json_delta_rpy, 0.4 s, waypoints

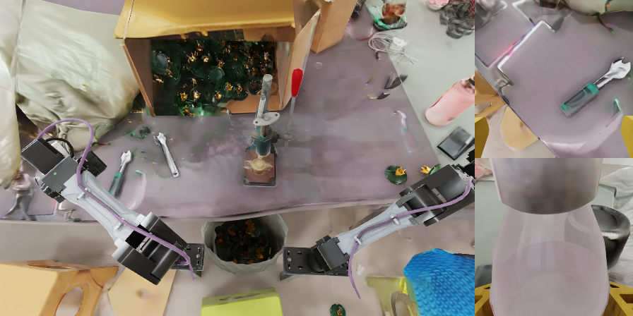R 323 -813 143, 48 -86 -20, -87 -49 0, 61. L 179 478 212, 36 43 -83, 76 -65 0, 93. Camera -114 17 929, 46 1 -89, 4 -100 0

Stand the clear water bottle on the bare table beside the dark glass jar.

{"right": {"position": {"x": 0.8, "y": -0.7, "z": 1.6}, "rotation": {"roll": -0.6, "pitch": -0.4, "yaw": 0.0}, "grip": 0.99}, "left": {"position": {"x": -0.1, "y": 0.1, "z": 0.0}, "rotation": {"roll": 0.0, "pitch": 0.0, "yaw": 0.1}}}
